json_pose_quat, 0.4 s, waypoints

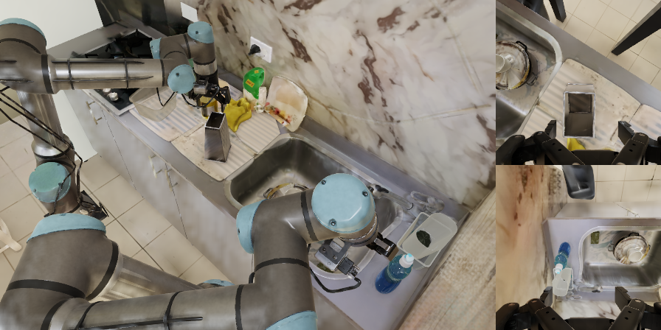R 371 -455 662, 49 -5 -87, 3 100 -4, 87. L 566 244 467, 2 0 -100, -52 86 -1, 88. Camera -42 -522 1297, 47 44 -77, 69 -72 0
{"right": {"position": [0.371, -0.455, 0.662], "rotation": [0.254, 0.007, 0.967, -0.022], "gripper": 0.087}, "left": {"position": [0.566, 0.244, 0.467], "rotation": [0.010, -0.269, 0.963, -0.004], "gripper": 0.088}}

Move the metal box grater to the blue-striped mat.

{"left": {"position": [0.572, 0.233, 0.452], "rotation": [-0.002, -0.282, 0.959, 0.000]}}
